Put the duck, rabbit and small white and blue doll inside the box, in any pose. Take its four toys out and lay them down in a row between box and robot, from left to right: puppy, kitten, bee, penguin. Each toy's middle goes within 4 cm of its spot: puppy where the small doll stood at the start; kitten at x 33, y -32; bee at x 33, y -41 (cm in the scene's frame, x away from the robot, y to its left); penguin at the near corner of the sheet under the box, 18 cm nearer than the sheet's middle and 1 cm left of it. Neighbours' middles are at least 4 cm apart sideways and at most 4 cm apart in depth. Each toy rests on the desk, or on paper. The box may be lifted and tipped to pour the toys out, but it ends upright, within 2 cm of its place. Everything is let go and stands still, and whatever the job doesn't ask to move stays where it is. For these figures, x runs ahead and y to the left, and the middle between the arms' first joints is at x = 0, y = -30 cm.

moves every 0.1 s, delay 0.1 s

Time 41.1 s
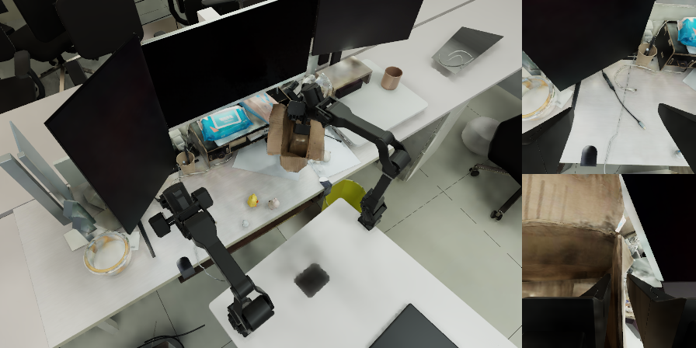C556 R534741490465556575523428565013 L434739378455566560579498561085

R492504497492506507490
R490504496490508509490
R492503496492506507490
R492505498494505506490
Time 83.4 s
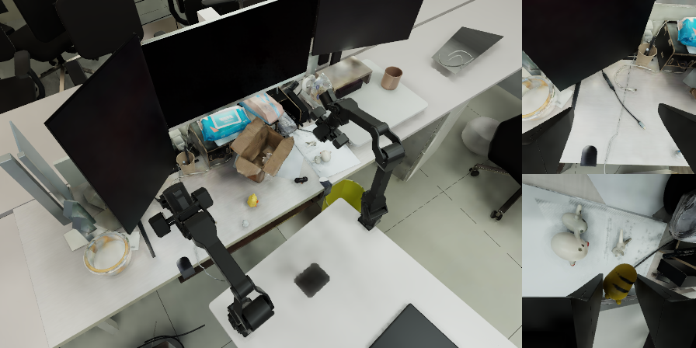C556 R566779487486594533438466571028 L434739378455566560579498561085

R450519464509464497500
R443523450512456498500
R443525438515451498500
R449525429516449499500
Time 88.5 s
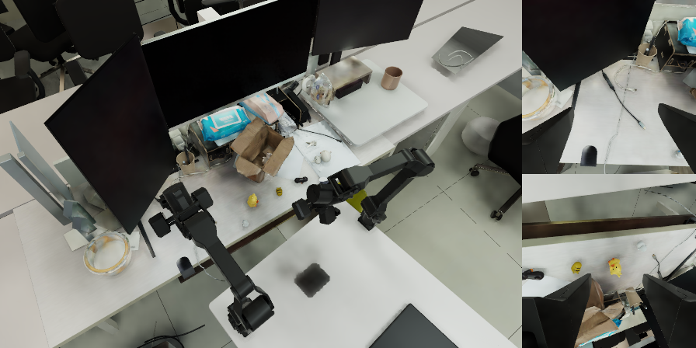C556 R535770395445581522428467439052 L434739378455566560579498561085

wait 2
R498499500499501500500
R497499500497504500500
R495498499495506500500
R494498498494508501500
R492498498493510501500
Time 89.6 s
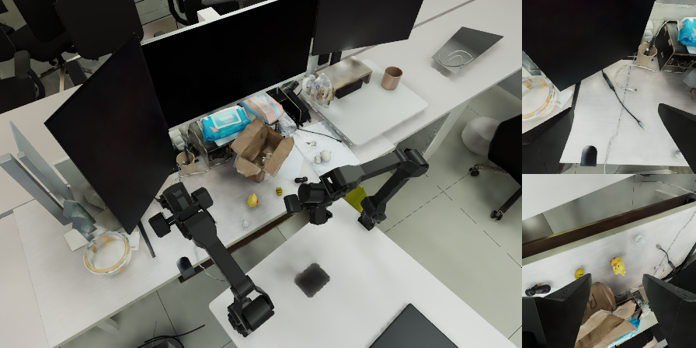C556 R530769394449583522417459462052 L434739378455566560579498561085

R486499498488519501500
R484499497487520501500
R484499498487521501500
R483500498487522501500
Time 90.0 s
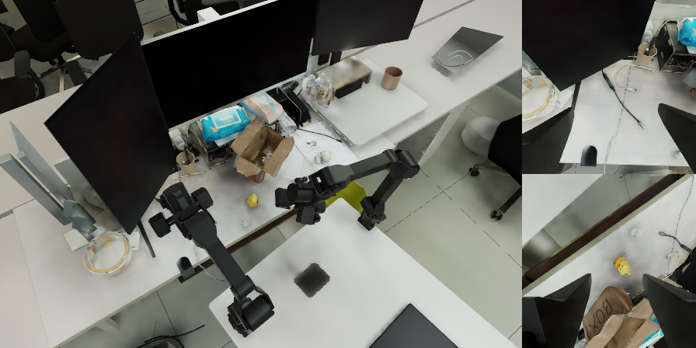C556 R524768394454586522412454493052 L434739378455566560579498561085

R482502498487524501500
R481503498487525501500
R481504498487525501500
R481505498486526501500
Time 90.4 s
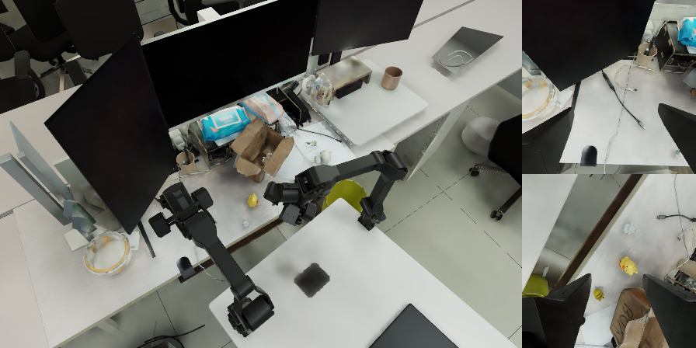C556 R515769393460589521418455535052 L434739378455566560579498561085

R480506499487527501500
R480506500487528501500
R480507500488528501500
R480509500488528500500
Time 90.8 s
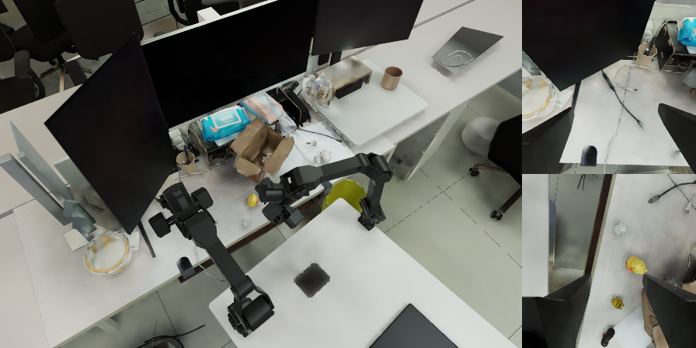C556 R508771393465592520436461566052 L434739378455566560579498561085

R481510500488528500500
R482511501489528501500
R482512501490528501500
R483514502490528500500
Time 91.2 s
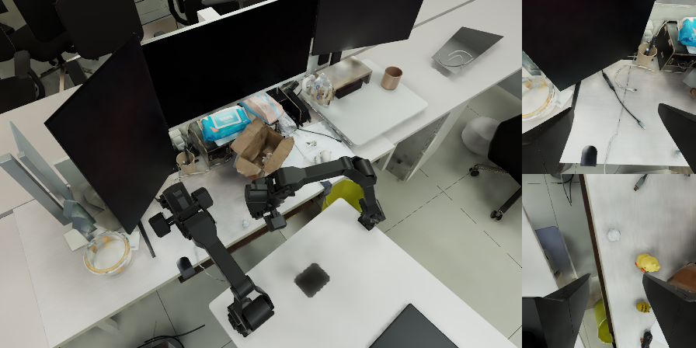C556 R500776393472594519468473591052 L434739378455566560579498561085

R484513502490527500500
R485514502491526500500
R486513502492525500500
R487514502493524499500
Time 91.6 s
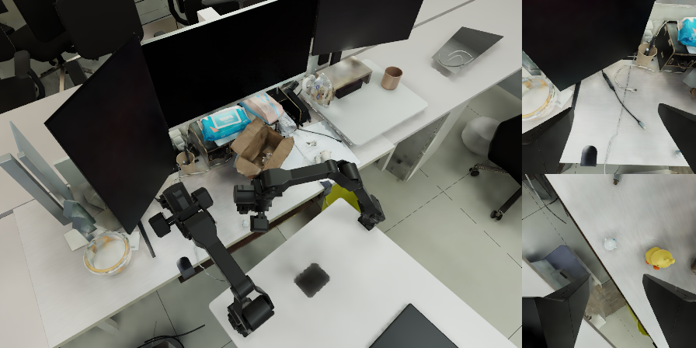C556 R494781395479596516504484599052 L434739378455566560579498561085

R488514502494523499500
R489513503494521499500
R491513502495520500500
R492511502495518500500
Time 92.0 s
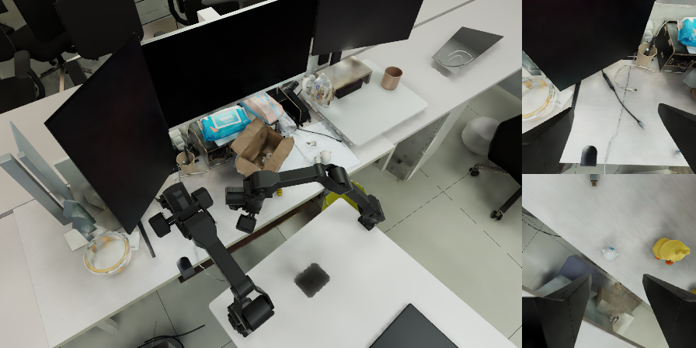C556 R489787396485598514537492593052 L434739378455566560579498561085

R493511501496516499500
R494509501496514499500
R495508501497512500500
R496506501498509500500
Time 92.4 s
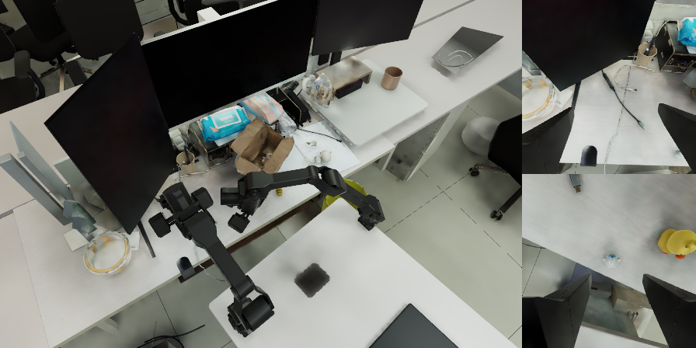C556 R487791397488598513553496585052 L434739378455566560579498561085

R497504501499506500500
R498502500499504500500
hold
hold
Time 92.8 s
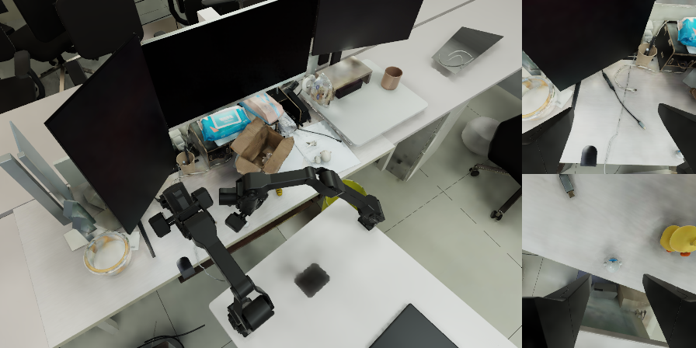C556 R486793397489599512560497580052 L434739378455566560579498561085

hold
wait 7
R500506500
R501511499
R500512500
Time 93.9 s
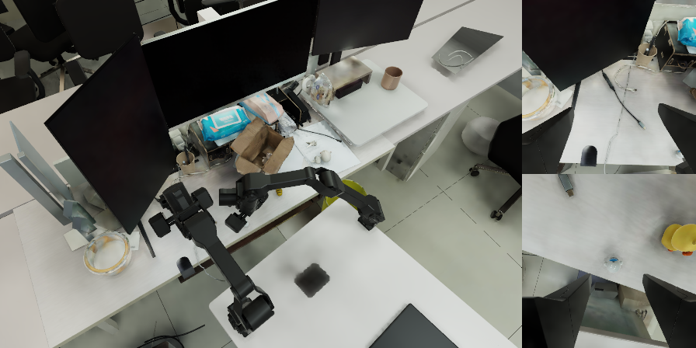C556 R486794397489599512560497580052 L434739378455566560579498561085

R500510499
R500509499
R501506500
R500505500
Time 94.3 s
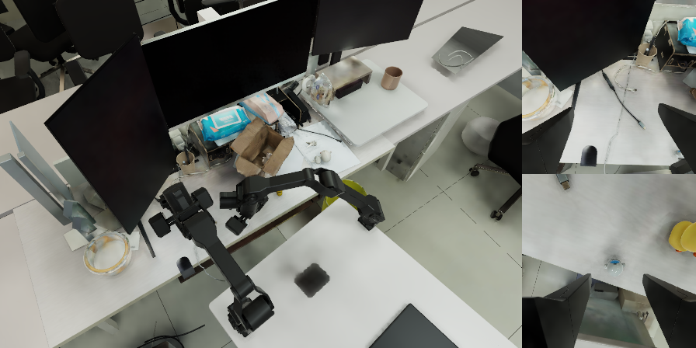C556 R486798397489599512560497580052 L434739378455566560579498561085

R499506500
R499507501
R500506501
R499505500
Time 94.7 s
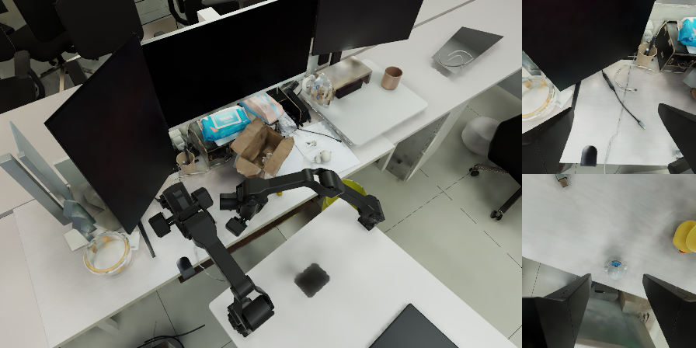C556 R486801397489599512560497580052 L434739378455566560579498561085

R499505501
R499505501
R500504501
R499505501
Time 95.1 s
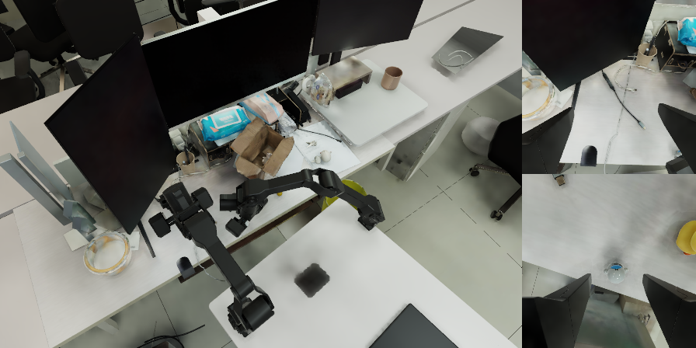C556 R485803397489599512560497580052 L434739378455566560579498561085

R500505501
R500503500
R500504501
R499504501
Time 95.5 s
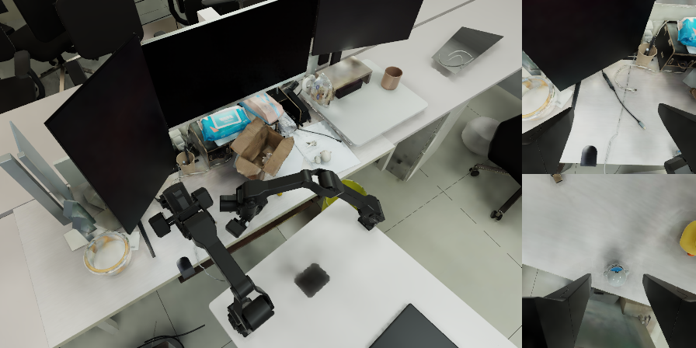C556 R485804397489599512560497580052 L434739378455566560579498561085

R499504500
R500503500
R500503500
R500505501
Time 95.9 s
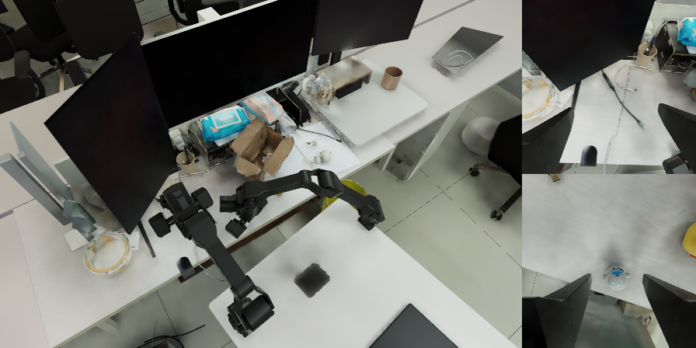C556 R485806398489599512560497580052 L434739378455566560579498561085

R500502501500500500495
R500501501500500500495
R500500500500499500490
R500500500500500500490
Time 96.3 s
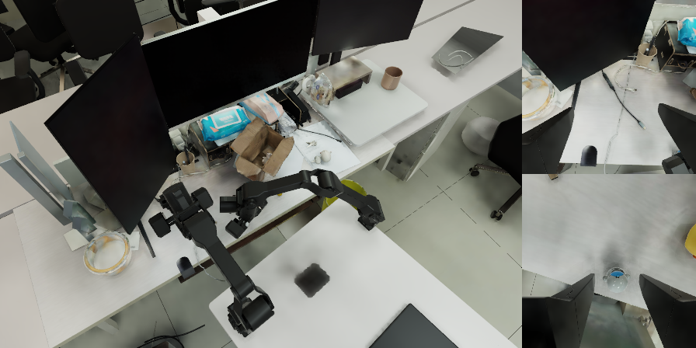C556 R485806398489599512560497580043 L434739378455566560579498561085

R500500500500500500490
R500500500500500500490
R500500500500500500490
R500500500500500500490
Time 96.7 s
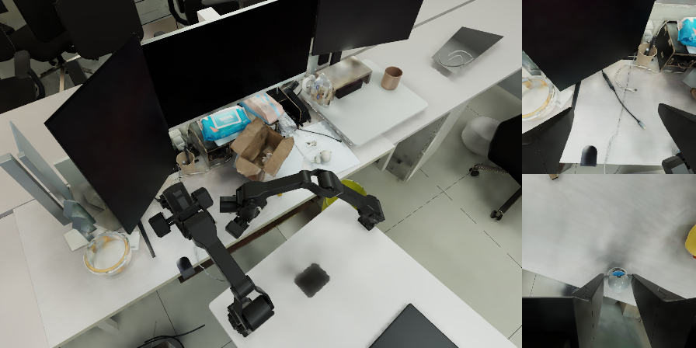C556 R485806398489599512560497580026 L434739378455566560579498561085

R500500500500500500495
R500500500500500500490
R500500500500500500495
R500500500500500500495
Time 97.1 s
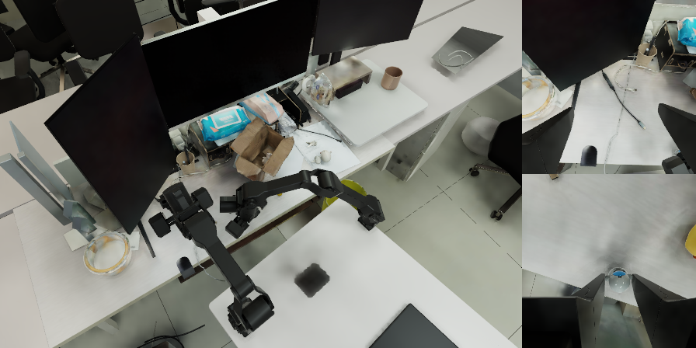C556 R485806398489599512560497580024 L434739378455566560579498561085

R500500500500500500495
R500500500500500500505
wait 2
R501484501
R501468501500499501500
R502453507500498503500
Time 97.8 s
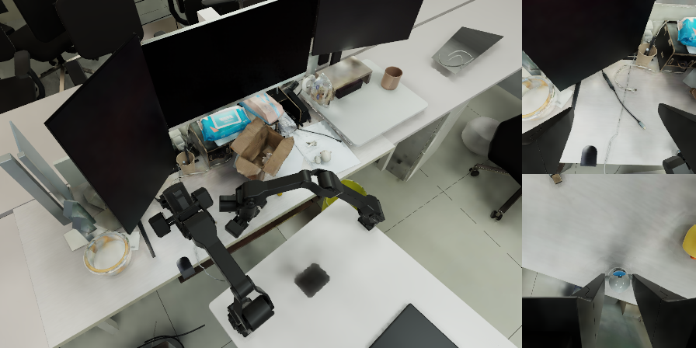C556 R485801398489599512560497580024 L434739378455566560579498561085

R503448513500498504500
R504451523500498504500
R506456531501498504500
R506472527500499503500
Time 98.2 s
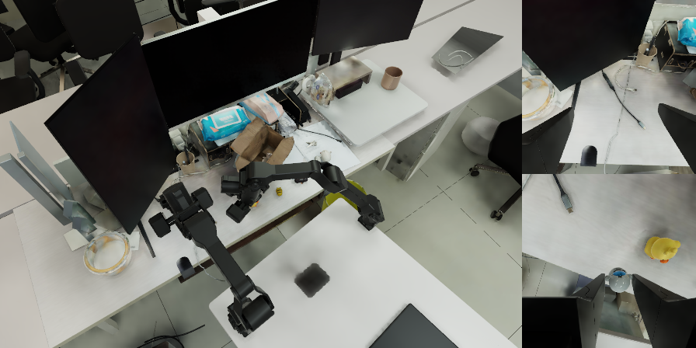C556 R486783404484598512558500581024 L434739378455566560579498561085

R504486518
R503494512500499501500
R503493512
R504494513
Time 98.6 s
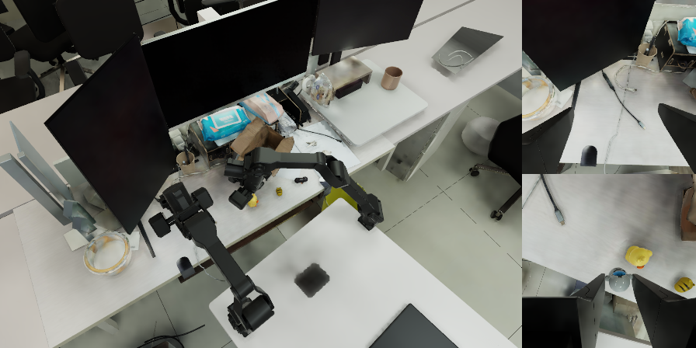C556 R488777413481598512557501582024 L434739378455566560579498561085

R504493513500499501500
R503493513
R503495510
R503496510500499501500
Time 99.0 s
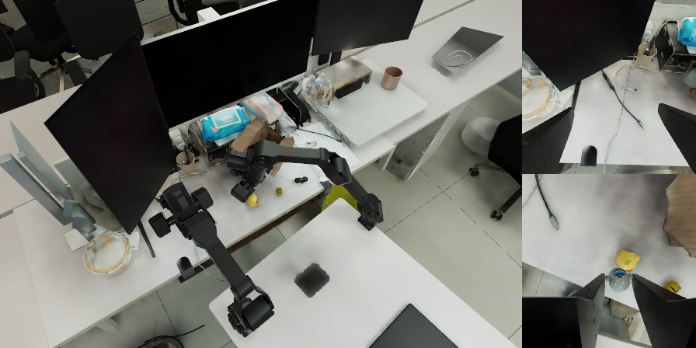C556 R489775418480597511557502582024 L434739378455566560579498561085

R503497512
R504497515500500501500
R504496514500500502500
R504496514
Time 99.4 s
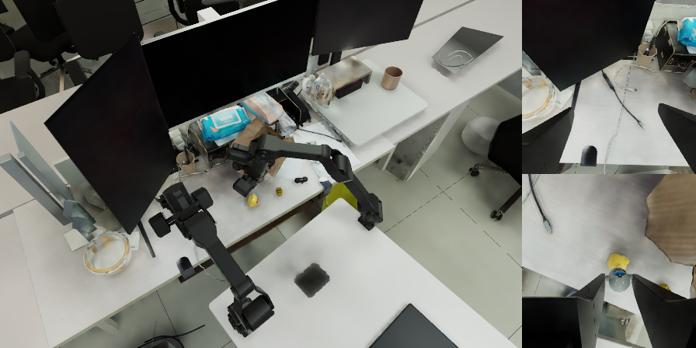C556 R491773422479597511556503582024 L434739378455566560579498561085

R504497514500499501500
R503495514
R503497511
R502498511501499501500
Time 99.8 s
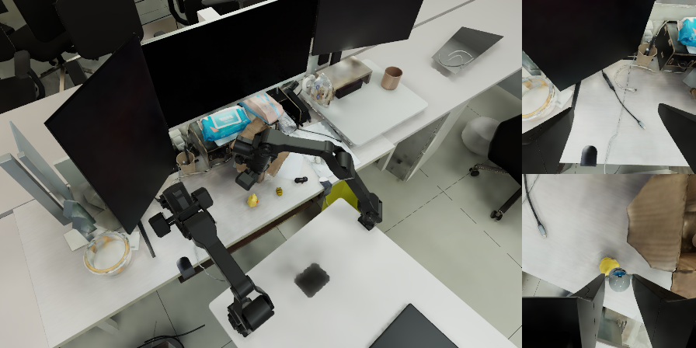C556 R492772428477597511556503583024 L434739378455566560579498561085

R503498513
R504499514
R504499515500499501500
R503498514
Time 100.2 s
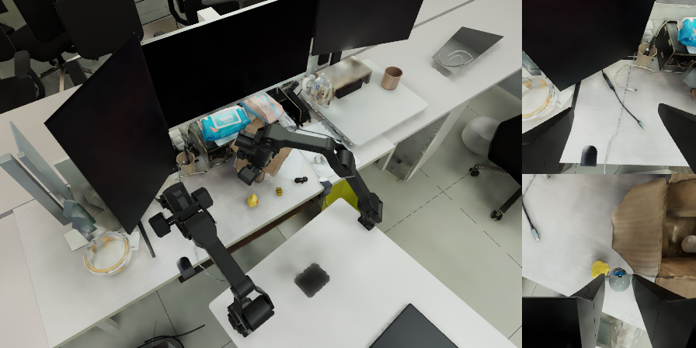C556 R493771433477597511555503583024 L434739378455566560579498561085

R503497514
R503498515500500501500
R503499512
R502500511500499501500
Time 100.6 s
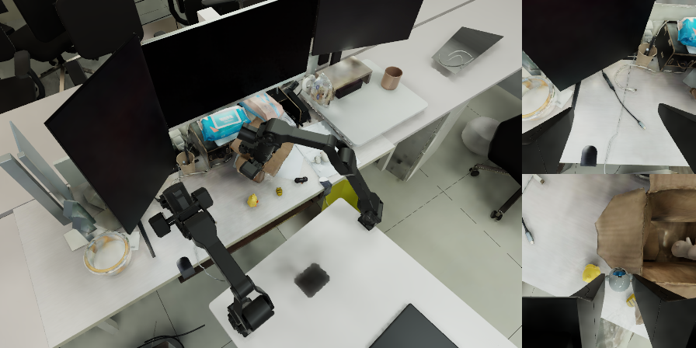C556 R495771439475596511555504584024 L434739378455566560579498561085

R502500513
R502501515500499501500
R503500515
R502501514500499501500
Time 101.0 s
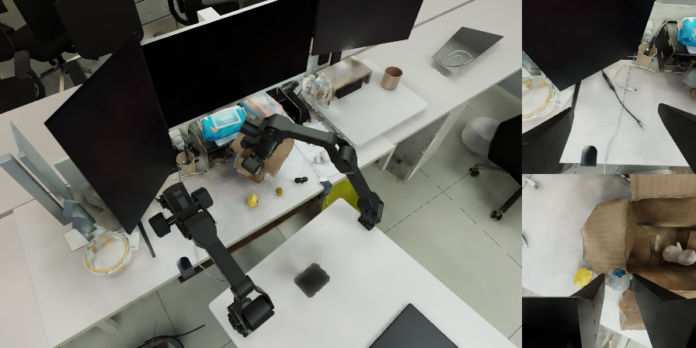C556 R496771444474596511554505584024 L434739378455566560579498561085

R502501515
R502501515500499502500
R501500511
R501503511
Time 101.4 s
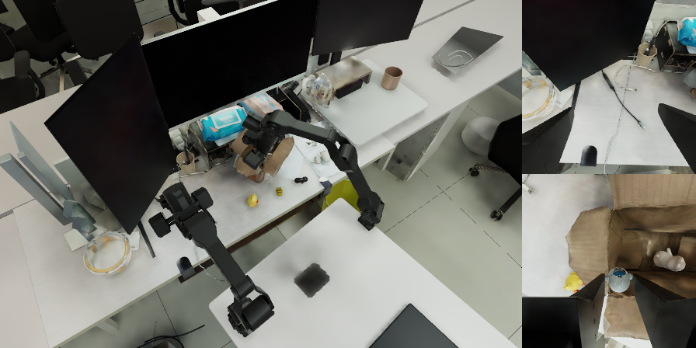C556 R497771449472595510553506585024 L434739378455566560579498561085

R500503513
R500505514500499501500
R500505514
R500505514
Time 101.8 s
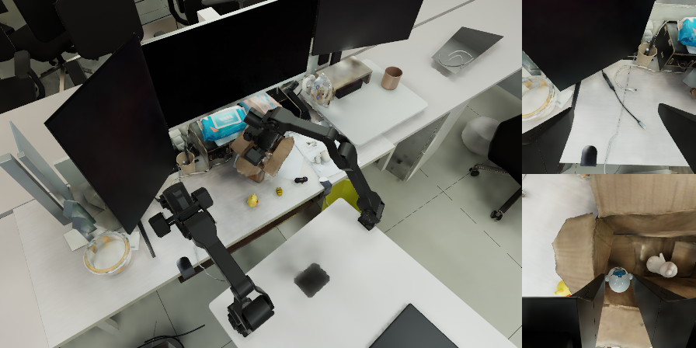C556 R497772454471595510552507585024 L434739378455566560579498561085

R500505513500499501500
R500505514
R500505511
R500507509500500501500
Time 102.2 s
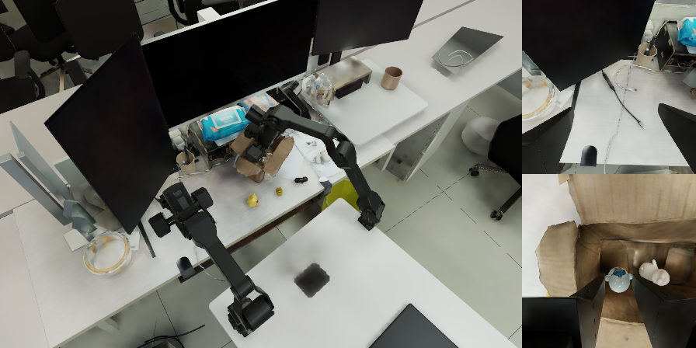C556 R497775460470595510552508585024 L434739378455566560579498561085

R498509508
R498513508500499501500
R499512509
R499512509500499501500
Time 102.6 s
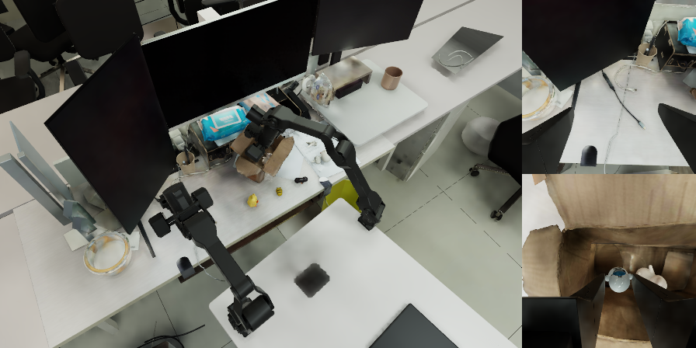C556 R497779463469594510551508586024 L434739378455566560579498561085

R498512509
R498511508
R499512505500499501500
R498514504
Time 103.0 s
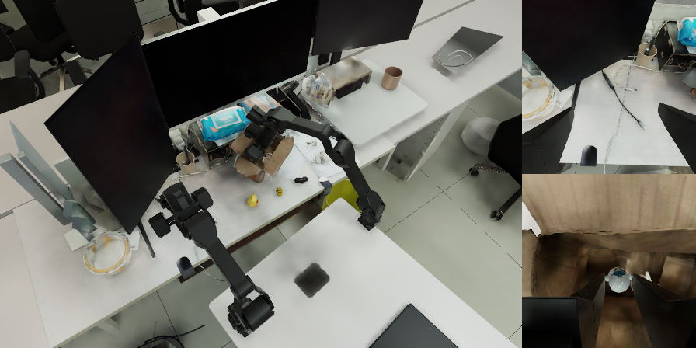C556 R496783466468594509551509586024 L434739378455566560579498561085

R498515504
R498514504
R499511502
R499512502
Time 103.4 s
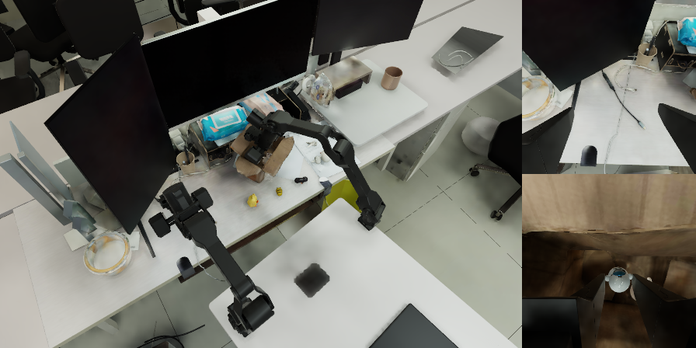C556 R495789468467594509550509586024 L434739378455566560579498561085

R498514501
R499511501
R500507500
R500503500
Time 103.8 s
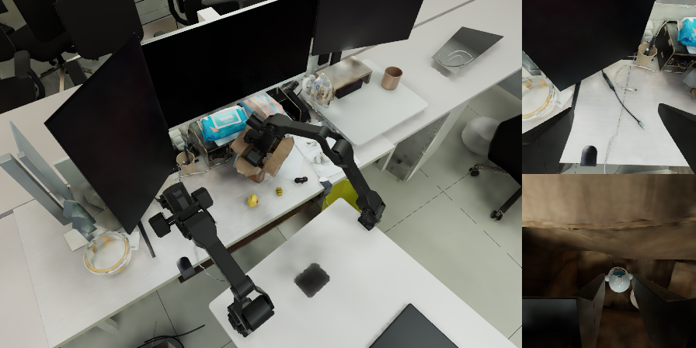C556 R495793468467594509550509586024 L434739378455566560579498561085

R500502500500500501520
R500500500500500501520
R500500500500500500512
hold
